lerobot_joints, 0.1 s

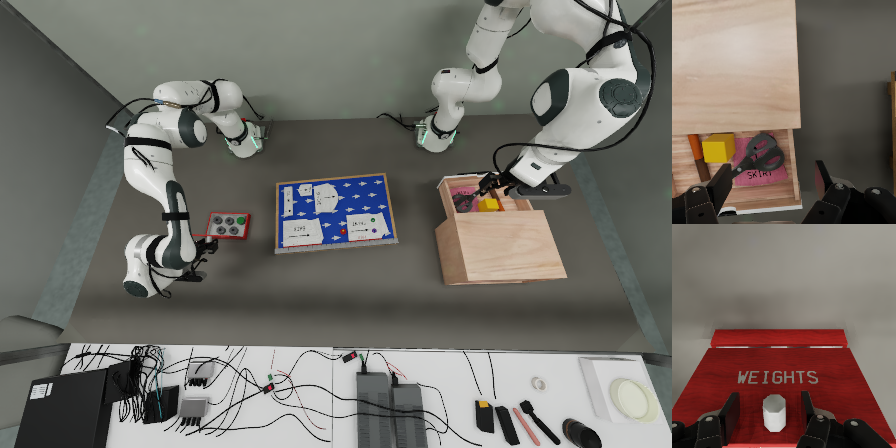R joints -1 52 -3 -61 2 74 0, 582 -546 140, -62 3 -79, -4 -100 -1, 55. L joints -12 -12 9 -115 2 104 -3, 502 505 396, 0 0 -100, 0 -100 0, 72. Camera 833 38 1054, -33 -4 -94, 0 100 -4
{"right_j1.pos": -1.0, "right_j2.pos": 51.7, "right_j3.pos": -3.3, "right_j4.pos": -60.7, "right_j5.pos": 2.3, "right_j6.pos": 74.4, "right_j7.pos": -0.3, "right_grip.pos": 62, "left_j1.pos": -11.8, "left_j2.pos": -11.5, "left_j3.pos": 9.1, "left_j4.pos": -115.3, "left_j5.pos": 1.5, "left_j6.pos": 104.2, "left_j7.pos": -3.3, "left_grip.pos": 81}

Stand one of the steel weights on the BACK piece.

{"right_j1.pos": -1.2, "right_j2.pos": 51.4, "right_j3.pos": -3.3, "right_j4.pos": -55.6, "right_j5.pos": 1.9, "right_j6.pos": 69.5, "right_j7.pos": -0.9, "right_grip.pos": 62, "left_j1.pos": -11.8, "left_j2.pos": -11.5, "left_j3.pos": 9.1, "left_j4.pos": -115.3, "left_j5.pos": 1.5, "left_j6.pos": 104.2, "left_j7.pos": -3.3, "left_grip.pos": 81}
